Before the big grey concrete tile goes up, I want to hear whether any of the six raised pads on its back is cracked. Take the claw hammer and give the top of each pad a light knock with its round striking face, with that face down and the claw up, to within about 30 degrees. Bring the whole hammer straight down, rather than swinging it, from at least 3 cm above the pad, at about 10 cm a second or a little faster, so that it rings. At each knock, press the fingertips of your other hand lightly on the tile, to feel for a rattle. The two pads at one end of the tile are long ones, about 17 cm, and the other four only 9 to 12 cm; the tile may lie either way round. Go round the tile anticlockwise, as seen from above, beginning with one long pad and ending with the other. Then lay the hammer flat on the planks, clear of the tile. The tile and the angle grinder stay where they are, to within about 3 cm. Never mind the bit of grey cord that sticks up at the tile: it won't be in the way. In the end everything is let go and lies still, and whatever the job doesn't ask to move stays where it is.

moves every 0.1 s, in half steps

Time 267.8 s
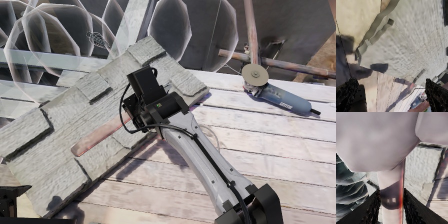C564 R474657324454581536549557434033 L406671262522585549499450587093

R665600355444510466490 L509488499
R656604349443512464490 L504496500
R649604344441512461490
R645606337436512452490
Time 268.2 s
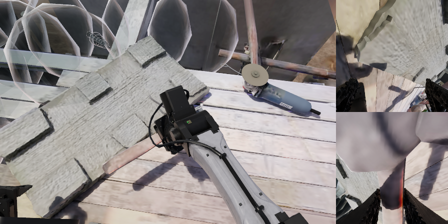C564 R499670308469592526546538420033 L407670262522585549499451587093

R644608333433514447490
R625622344437510450490
R607634353439506453490
R576616379448502464490
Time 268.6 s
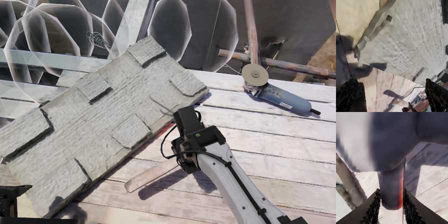C564 R514685295487598512545517412033 L407670262522585549499451587093

R551592406458500477490
R535576427464500482490
R532576429465500484490
R534576421459498483490
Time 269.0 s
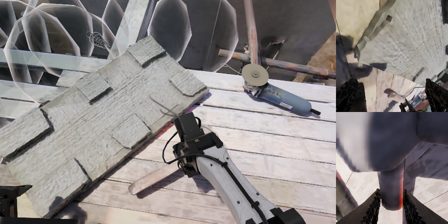C564 R515690296488598514545518412033 L407670262522585549499451587093

R537572414458498481490
R536566413456498482490
R538560412456498482490
R538554409456498482490
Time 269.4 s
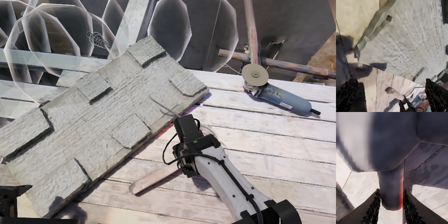C564 R514694297487598515545519413033 L407670262522585549499451587093

R539550406455498480490
R538546404455498480490
R540546403454498481490
R540546403454498481490
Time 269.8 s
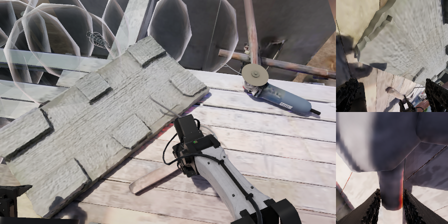C564 R514695297487598515544519413033 L407670262522585549499451587093

R540546403454498481490
R537540407456498482490
R532526418462498483490
R530516426467498485490
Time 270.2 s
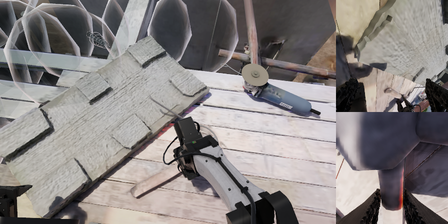C564 R515699295489599510545514412033 L407670262522585549499451587093

R529514428468498486490
R528514427468498486490
R529512428468498486490
R529512428468498486490
R527512432471498487490
R521508445477500488490
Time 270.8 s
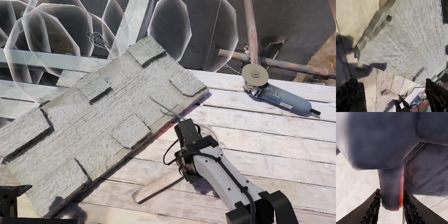C564 R517700291492600505546508411033 L407670262522585549499451587093

R517506459481500493490
R517506462483502492490
R517506462483502492490
R506502480491500496514
R501500502500500500509
R502486499500500500512
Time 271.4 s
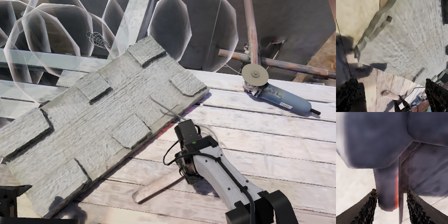C564 R518700290493600503546506412044 L407670262522585549499451587093

R499470505
R500436504504500502514
R502402503504502502513
R501372506507502503525
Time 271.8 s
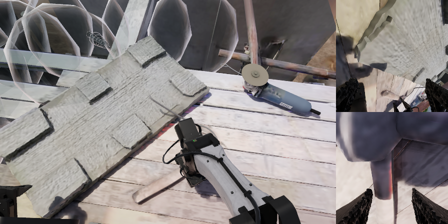C564 R518694288494600500547503412062 L407670262522585549499451587093

R501358513510502505519
R503380510508502505527
R505404504505502504519
R503438501505502504510
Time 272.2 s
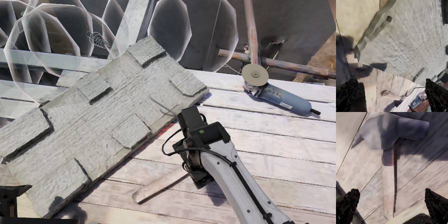C564 R519680288494600500548503412093 L407670262522585549499451587093

R499456505508504505500
R495464515511504507500
R492464521516504507500
R491464527517504508500
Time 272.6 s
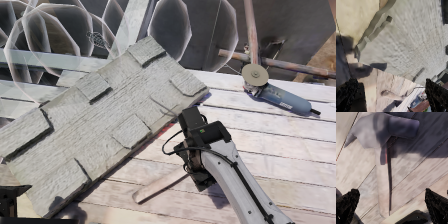C564 R520679286495600497548499412093 L407670262522585549499451587093

R491464527517504508500
R491470524516504507500
R492482517510502505500
R495494510505502504500
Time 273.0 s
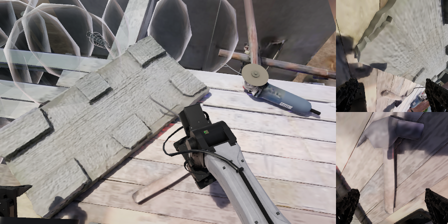C564 R519675288493600503547506412093 L407670262522585549499451587093

R495498508
R495500508
R494500506
R494500506
R494500506
R496500505
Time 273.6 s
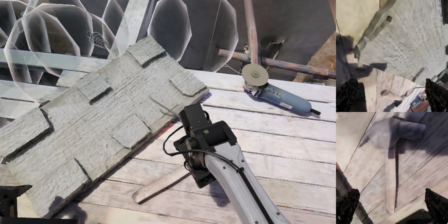C564 R519675289493600504547507412093 L407670262522585549499451587093

R497500502
hold
hold
hold
